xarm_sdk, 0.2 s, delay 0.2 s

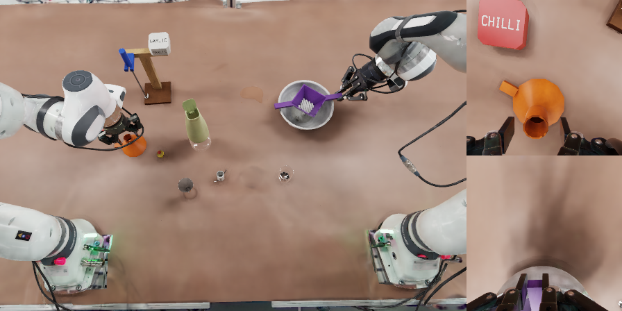R 476 -371 91, -9 51 -86, -99 -17 0, 19. L 333 369 75, 0 -1 -100, 51 -86 1, 55. Camera -82 9 1055, 33 0 -94, -1 -100 -1
right.set_servo_cartesian([476.3, -370.6, 90.8, -179.7, 31.2, -80.1])
right.set_gripper_position(187)
left.set_servo_cartesian([333.3, 369.3, 75.4, 179.4, 0.2, 30.6])
left.set_gripper_position(544)

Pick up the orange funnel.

right.set_servo_cartesian([473.0, -369.2, 85.3, -179.7, 31.1, -80.1])
right.set_gripper_position(0)
left.set_servo_cartesian([333.5, 371.4, 60.4, 180.3, 0.1, 30.4])
left.set_gripper_position(541)
